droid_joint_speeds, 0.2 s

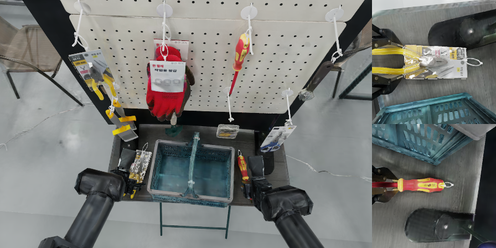R joints -47 -11 54 -36 -55 42 -10, 571 -162 22, 41 8 -91, 20 -98 0, 9. L joints -45 20 -41 -38 38 59 -4, 525 300 22, 22 -3 -97, -15 -99 0, 52. Camera 302 54 1060, 44 4 -90, 9 -100 -1

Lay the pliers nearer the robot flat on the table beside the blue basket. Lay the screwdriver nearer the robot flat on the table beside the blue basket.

[-0.01, 0.00, 0.00, 0.01, 0.00, 0.00, 0.01, 1.00, 0.04, 0.04, 0.02, -0.10, 0.03, 0.04, 0.04, 0.67]
